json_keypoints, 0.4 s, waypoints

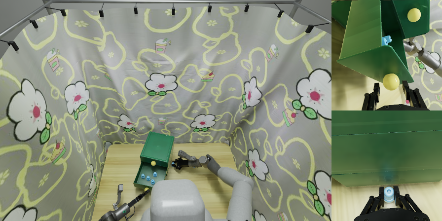R 498 -43 33, 24 81 -53, 96 -28 0, 18. L 272 145 116, 62 -76 -21, -9 -33 94, 45. Camera -81 47 1257, 68 -3 -73, -3 -100 1
{"right": {"points": [469.4, -140.5, 97.2, 479.9, -37.6, 33.4, 516.4, -48.3, 33.4]}, "left": {"points": [198.0, 235.8, 141.5, 269.4, 134.1, 147.1, 275.3, 155.9, 85.7]}}

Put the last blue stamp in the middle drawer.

{"right": {"points": [465.0, -150.2, 149.3, 484.0, -49.9, 85.5, 503.2, -55.5, 85.5]}, "left": {"points": [198.2, 235.7, 141.4, 269.5, 133.8, 147.4, 275.5, 155.9, 85.1]}}
